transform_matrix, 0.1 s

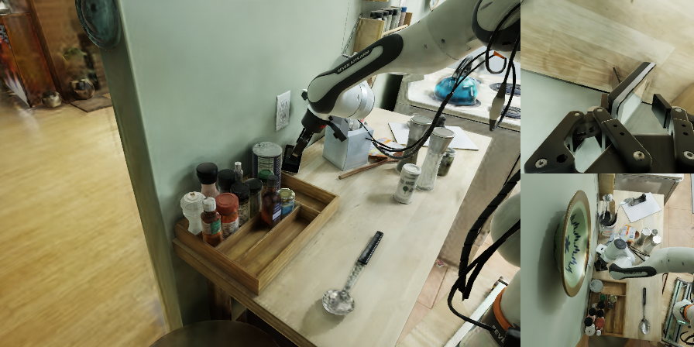R 691 -86 57, 30 24 -92, -59 80 2, 56. Camera 22 550 590, 67 -50 -56, -59 -81 2
matrix: -0.749 -0.593 0.297 0.691 -0.541 0.805 0.243 -0.086 -0.383 0.021 -0.924 0.057; gripper: 0.056

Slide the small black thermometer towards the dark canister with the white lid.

matrix: -0.824 -0.462 0.328 0.687 -0.410 0.886 0.218 -0.075 -0.391 0.045 -0.919 0.055
